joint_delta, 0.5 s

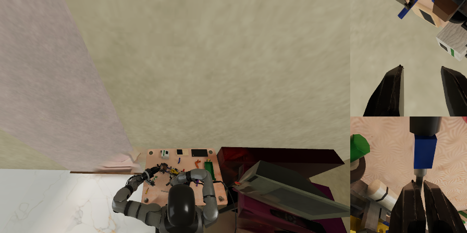R joints -95 -16 103 2 -41 -20 46, 225 55 39, 21 18 -96, -63 78 0, 6. L joints -47 91 -79 -6 64 6 36, 299 163 125, 63 -71 -33, 38 64 -66, 33. Camera -55 50 1145, 64 0 -77, 2 -100 2

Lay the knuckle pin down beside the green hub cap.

R500500505510503489493494 L500500500500500500500501
